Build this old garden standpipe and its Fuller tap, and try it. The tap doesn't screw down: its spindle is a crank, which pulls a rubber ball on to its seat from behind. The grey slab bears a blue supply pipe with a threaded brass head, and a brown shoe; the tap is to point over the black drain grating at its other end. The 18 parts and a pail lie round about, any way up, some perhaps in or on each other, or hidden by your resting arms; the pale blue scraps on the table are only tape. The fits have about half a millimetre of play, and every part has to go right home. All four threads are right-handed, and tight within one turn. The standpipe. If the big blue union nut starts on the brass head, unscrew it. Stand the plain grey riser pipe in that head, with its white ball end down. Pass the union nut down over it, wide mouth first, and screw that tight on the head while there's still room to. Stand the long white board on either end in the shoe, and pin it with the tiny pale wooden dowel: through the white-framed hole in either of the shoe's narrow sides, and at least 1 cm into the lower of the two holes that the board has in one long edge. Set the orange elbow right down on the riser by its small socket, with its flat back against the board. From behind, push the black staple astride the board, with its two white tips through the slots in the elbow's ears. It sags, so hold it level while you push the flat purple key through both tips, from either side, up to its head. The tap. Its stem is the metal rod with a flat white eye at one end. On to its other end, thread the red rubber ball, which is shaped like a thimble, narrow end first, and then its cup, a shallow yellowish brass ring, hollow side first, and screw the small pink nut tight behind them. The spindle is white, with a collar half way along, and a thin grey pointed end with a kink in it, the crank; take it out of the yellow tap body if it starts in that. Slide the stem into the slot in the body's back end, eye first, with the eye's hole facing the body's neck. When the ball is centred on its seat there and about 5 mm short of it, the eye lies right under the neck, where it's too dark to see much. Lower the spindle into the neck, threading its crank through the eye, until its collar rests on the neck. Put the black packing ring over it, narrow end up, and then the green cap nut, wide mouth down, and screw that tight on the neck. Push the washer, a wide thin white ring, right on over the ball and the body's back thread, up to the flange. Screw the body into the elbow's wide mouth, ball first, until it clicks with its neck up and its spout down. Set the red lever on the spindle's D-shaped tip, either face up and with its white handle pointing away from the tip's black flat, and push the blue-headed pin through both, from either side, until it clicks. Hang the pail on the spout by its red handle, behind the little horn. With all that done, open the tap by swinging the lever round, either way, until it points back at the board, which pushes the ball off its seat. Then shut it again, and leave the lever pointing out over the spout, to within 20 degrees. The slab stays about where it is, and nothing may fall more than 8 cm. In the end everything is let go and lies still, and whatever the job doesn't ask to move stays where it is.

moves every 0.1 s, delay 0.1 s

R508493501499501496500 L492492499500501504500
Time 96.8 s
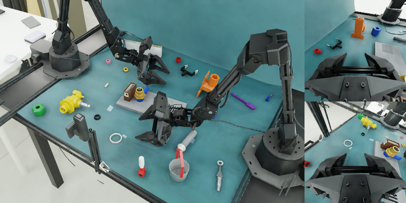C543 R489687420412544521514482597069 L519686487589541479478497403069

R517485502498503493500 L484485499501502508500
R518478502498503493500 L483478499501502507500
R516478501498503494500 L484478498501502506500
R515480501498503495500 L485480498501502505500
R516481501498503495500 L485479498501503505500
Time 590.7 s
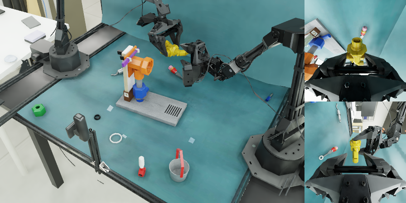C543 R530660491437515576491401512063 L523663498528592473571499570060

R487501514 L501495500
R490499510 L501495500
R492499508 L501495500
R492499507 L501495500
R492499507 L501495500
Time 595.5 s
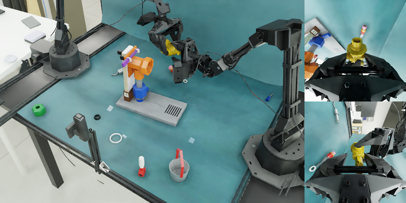C543 R523662500437514576492401511063 L523662498529592472571499570060

hold
hold
hold
R500501500500500500460
R500501500500500500460
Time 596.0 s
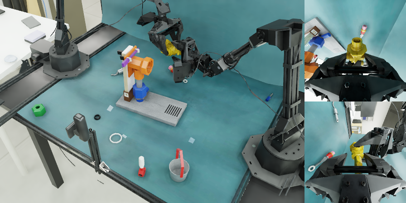C543 R523661500437513576492401511051 L523662498529592472571499570060

R501503499499500500460
R501508500498501499460
R501508500498500499460
R501508500498500499460
R501508500
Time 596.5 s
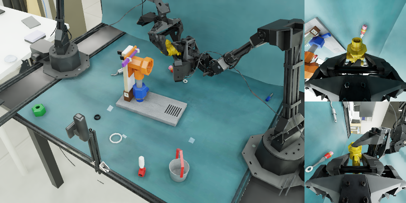C543 R523660500436512576493401509040 L523662498529592472571499570060

R501508500
R501508500
R501508500
R501508500
R501508500
R501507500
R501507500
R501507500
R501506500
R501506500
R501506500
R501506500
R501507500
R501506500
R501506500
R501506500
R501506500 L500500501500500500514
R501506500 L500500501500500500510
R501506500 L500500501500500500508
R499494500
R497492499 L499501497
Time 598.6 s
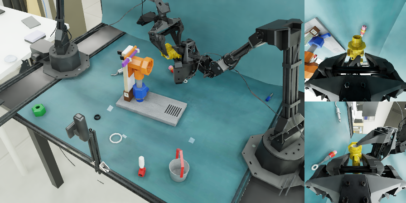C543 R524664500437516576491401513040 L524662499529592472571499571068

R498492500 L499500497
R498492500 L499500497
R498493500 L499500497
R498493500 L499500497
R498493500 L500501497
R498493500 L500501498
R498493500 L500501498
R499493500 L499501497
R499494500 L499501498
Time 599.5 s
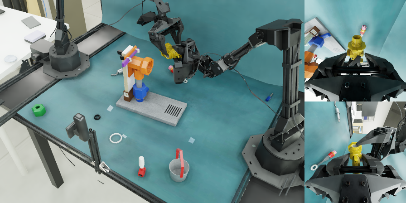C543 R523664500437515576492401512040 L524662499529592472571499571068

R499495500 L500501498
R499495500 L500501498
R499495500 L499501498
R499495500 L499501498
R499495500 L500501497
R499496500 L500501498
R499498499 L499501498
L499501497
